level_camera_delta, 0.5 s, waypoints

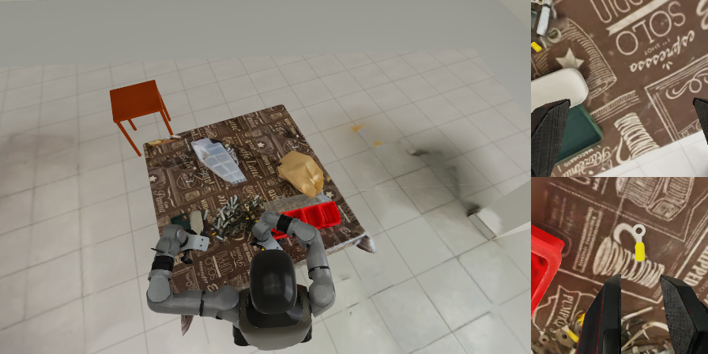R -12 1070 341, 0 100 -1, -72 -1 -70, 24. L -266 997 294, 17 98 -2, -11 0 -99, 81. Camera 1126, 0 85 53, 100 0 0

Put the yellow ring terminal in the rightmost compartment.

R496544499500485501501 L500500500500500500501
